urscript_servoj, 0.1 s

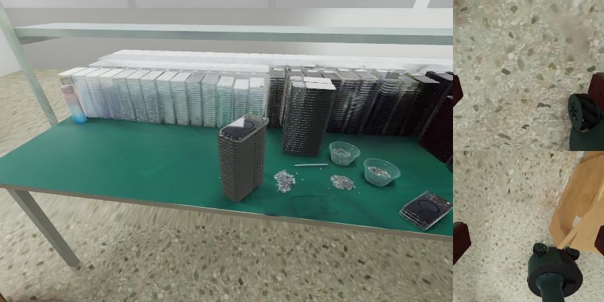R joints 66 61 4 102 70 70 -44, 356 -779 121, 0 0 -100, -99 -13 0, 86. L joints -83 -89 105 -103 19 44 -21, 363 412 -340, 23 1 -97, -2 -100 -1, 86. Base. Head 0 35. Camera 423 1 555, 82 0 -57, 0 -100 0
servoj([1.1529, 1.0662, 0.0656, 1.7812, 1.2233, 1.2203, -0.7701]) # right
rq_move(0) # right
servoj([-1.4425, -1.5514, 1.8360, -1.7957, 0.3353, 0.7744, -0.3708]) # left
rq_move(0) # left
set_base([0.000, 0.000, 0.0000])
set_head([0.0000, 0.6108])

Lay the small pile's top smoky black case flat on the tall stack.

set_base([0.010, 0.000, 0.0144])
set_head([0.0000, 0.6119])
